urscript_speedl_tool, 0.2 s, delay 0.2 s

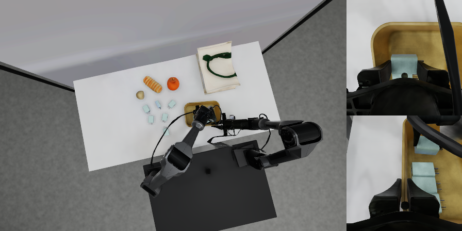R 258 832 -10, -79 61 -4, -9 -5 99, 8. L 149 835 31, -1 100 -8, -9 8 99, 47. Camera 895, -1 100 6, 100 1 0

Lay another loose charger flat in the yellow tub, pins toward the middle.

speedl(in_tool([0.000, 0.000, 0.000, 0.00, 0.00, 0.00]), a=5) # right
rq_move(250) # right
speedl(in_tool([0.000, 0.000, 0.000, 0.00, 0.00, 0.00]), a=5) # left
rq_move(149) # left
